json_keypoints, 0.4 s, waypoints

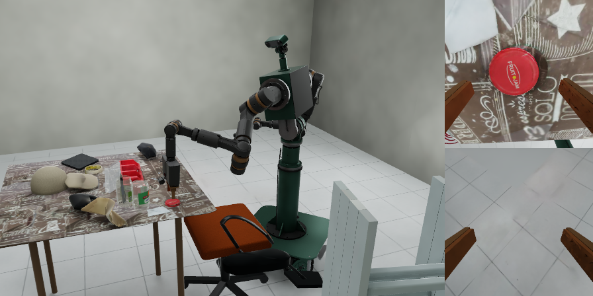R 573 -419 -183, 66 -1 -75, -5 -100 -3, 72. L 246 857 53, 1 4 -100, 74 -67 -2, 72. Base. Head 58 40. Camera -706 2178 846, 44 -83 -34, -88 -47 0
{"right": {"points": [493.7, -418.2, -92.6, 574.7, -373.5, -181.8, 570.5, -465.4, -184.2]}, "left": {"points": [244.3, 851.8, 173.3, 279.8, 826.1, 52.4, 211.7, 887.9, 54.3]}, "base": [0.0, 0.0, 0.000], "head": [1.014, 0.695]}

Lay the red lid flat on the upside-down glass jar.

{"right": {"points": [493.8, -418.2, -92.5, 574.7, -373.5, -181.9, 570.5, -465.4, -184.3]}, "left": {"points": [238.9, 850.5, 134.8, 275.9, 824.5, 14.5, 207.2, 885.7, 15.4]}, "base": [0.0, 0.0, 0.001], "head": [1.012, 0.697]}
